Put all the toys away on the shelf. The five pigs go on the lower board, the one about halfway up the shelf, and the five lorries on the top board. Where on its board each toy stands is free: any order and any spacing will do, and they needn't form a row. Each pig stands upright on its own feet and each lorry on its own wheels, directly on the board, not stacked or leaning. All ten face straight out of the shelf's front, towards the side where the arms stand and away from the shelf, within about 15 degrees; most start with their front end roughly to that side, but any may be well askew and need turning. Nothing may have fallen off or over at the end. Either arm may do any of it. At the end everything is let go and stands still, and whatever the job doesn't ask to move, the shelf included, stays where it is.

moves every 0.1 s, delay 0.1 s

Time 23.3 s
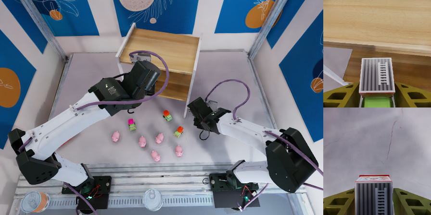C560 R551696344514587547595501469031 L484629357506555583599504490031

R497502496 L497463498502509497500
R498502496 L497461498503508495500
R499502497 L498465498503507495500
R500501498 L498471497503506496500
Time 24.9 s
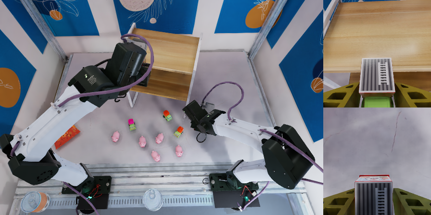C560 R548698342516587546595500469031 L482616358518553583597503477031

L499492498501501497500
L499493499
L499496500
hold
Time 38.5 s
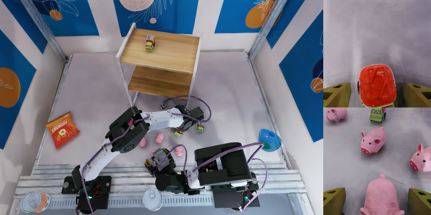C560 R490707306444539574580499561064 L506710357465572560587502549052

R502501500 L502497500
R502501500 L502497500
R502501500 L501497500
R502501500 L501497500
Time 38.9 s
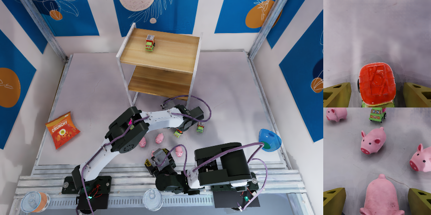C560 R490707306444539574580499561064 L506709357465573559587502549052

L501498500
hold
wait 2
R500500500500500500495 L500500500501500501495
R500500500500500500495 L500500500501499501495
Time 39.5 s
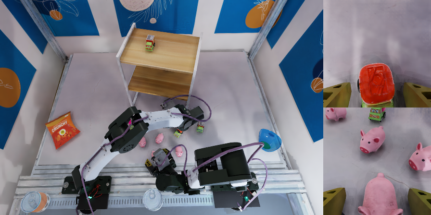C560 R491707306444539574580499561063 L506709357466573559587501549051

R500500500500500500490 L500500501501499501490
R500500500500500500490 L499500501501499501490
R500500500500500500490 L499500501501499501490
R500500500500500500490 L500500501501500501490
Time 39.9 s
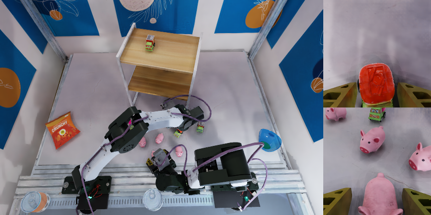C560 R491707306444539574580499561050 L506709357466573559587501549038

R500500500500500500490 L499500501501500501490
R500500500500500500490 L499500501500500501490
R500500500500500500490 L499501501500500501490
R500500500500500500490 L499501500500500501495
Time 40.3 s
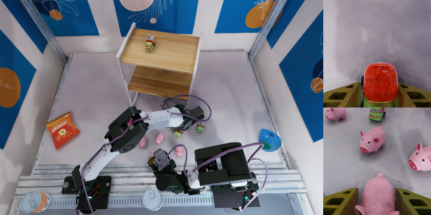C560 R491707306444539574580499561035 L506708357466573560587500549030

R500500500500500500490 L498502499500500501495
R500500500500500500490 L498502499500500502495
R500500500500500500495 L498503499499500501505
R500500500500500500495 L498503499
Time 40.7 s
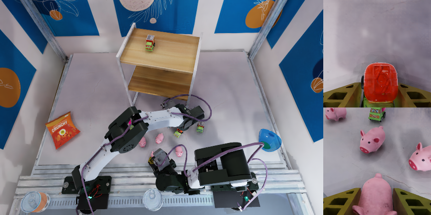C560 R491707306444539574580499561031 L506708358466572560587500549030

R501492499500500500495 L500496497
R502485497500500500505 L502488494
R504475494 L506483487
R505468492 L511479482
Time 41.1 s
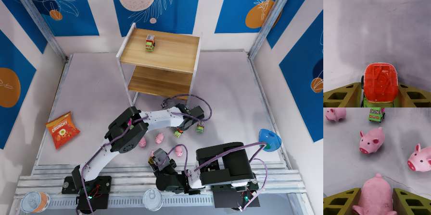C560 R491706306444539574580499561031 L506707357464572559587502550030

R509466492500502499500 L512472473500501500500
R513468494501505498500 L511466468500502501500
R513473502501509497500 L502458472500503501500
R509475508501512497500 L495449479500504501500
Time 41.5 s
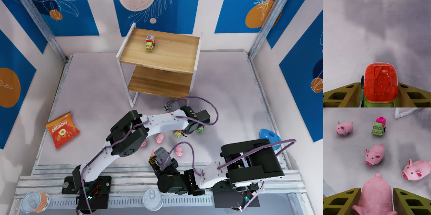C560 R492695304443538573579500561031 L510702350465572560588503548030

R507476512502513498500 L491441486500505500500
R507478515502514499500 L487439491500506500500
R508478517502515500500 L486442494499508501500
R507477520502516500500 L485446496498509502500
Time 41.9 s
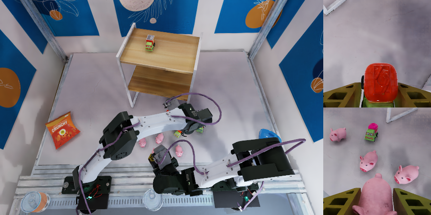C560 R493691305451540577584498555031 L509686347468572561589501545030

R506480517502513501500 L488462497498508503500
R506480517502513501500 L486463498498509503500
R507481519503513501500 L485461499498510503500
R506477522503515502500 L482453500498511502500
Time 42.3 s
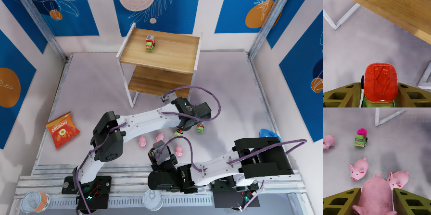C560 R493688309459540582589496546031 L506675346472572563592503539030

R505480517503513502500 L484462500499508501500
R506481518503513501500 L482463502498509501500
R507482521503514499500 L481464502498510502500
R507481526503516499500 L479460503498512502500
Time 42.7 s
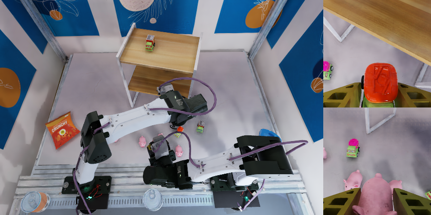C560 R493684314466539586593498537031 L502663346477572566595502532030

R506484520503513499500 L483468501498509501500
R508484520503513498500 L483467500497510501500
R509482523503514498500 L483467501497512501500
R508479526503515498500 L484466502497513500500
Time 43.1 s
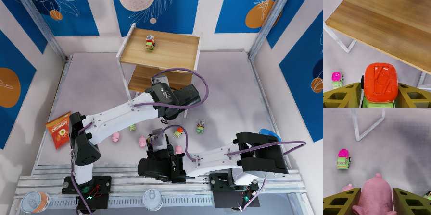C560 R493680320476539589596498527031 L497652348480571568597504524030

R509476529503516499500 L482458505498514497500
R511476530502516498500 L482454507498516496500
R512480526502514497500 L488462506498514496500
R513478527502515497500 L489462508499516496500
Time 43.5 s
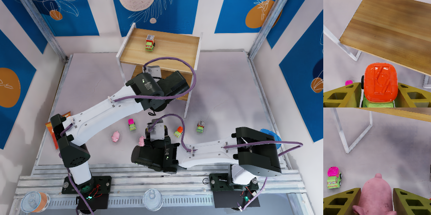C560 R493675329487539591599500514031 L489642350485571568599506515030

R513477528502515497500 L489463508499518496500
R512479524503513497500 L492469506499516496500
R514478526503514497500 L490463507501517494500
R515478526502514496500 L492461507502518494500
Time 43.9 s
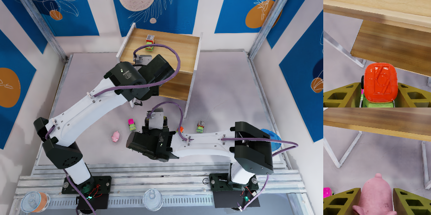C560 R494670337498540592600501502031 L483633353491572568600508505030

R513479523502512497500 L495466507502517493500
R518472533502516497500 L489454511505521492500
R522466541502520497500 L483445514508526491500
R519471534502517497500 L490451512508523491500
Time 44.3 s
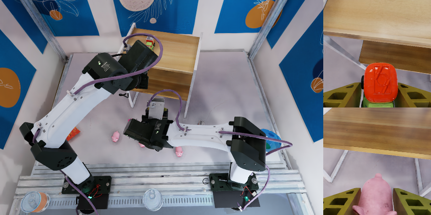C560 R496664346509541591599501490031 L475626356498574568599508494030

R518482518502511496500 L503460506509518491500
R516493500502505493500 L517474501507515492500
R510495496502502494500 L522484502505512492500
R508494497502502495500 L521484503505510492500
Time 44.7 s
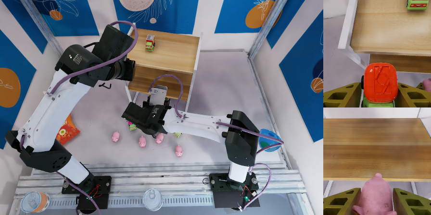C560 R499660354518541589598502479031 L468618358505572569599507485030

R507494497503502496500 L519484504506508491500
R506494497502502496500 L517484504506506492500
R504495498502501497500 L514486504506504493500
R502496499 L509488503505503494500
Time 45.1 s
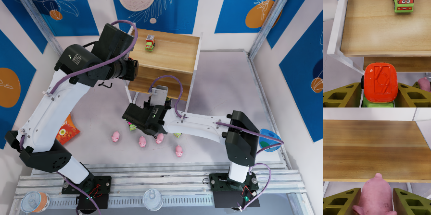C560 R501659354521539590597499478031 L472617358512571569598504479030

R500496500 L505491503504501496500
R499497500 L501494501502500497500
R498498500 L498497501
R498498500 L498500500
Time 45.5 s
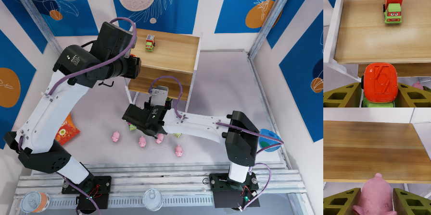C560 R501659354522538590597498477031 L474615359517568571597501476030

R498499500 L498501500
R499499500 L498501500
L498501500
L498501500
hold
R501500504 L499501506500497501500
R502500508500498501500 L500501513500496500500
R503499512500497501500 L501501517500495501500
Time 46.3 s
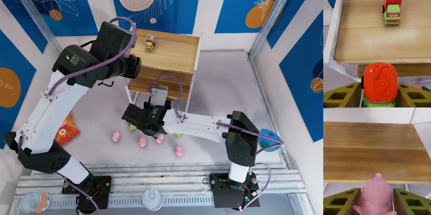C560 R501658354521538590597498478031 L474613359518567572597500476030

R503500513499496501500 L502508520498494502500
R506498516499496502500 L501515522496493503500
R505496516499495503500 L498518521495492504500
R505497518499494503500 L497519521496493504500
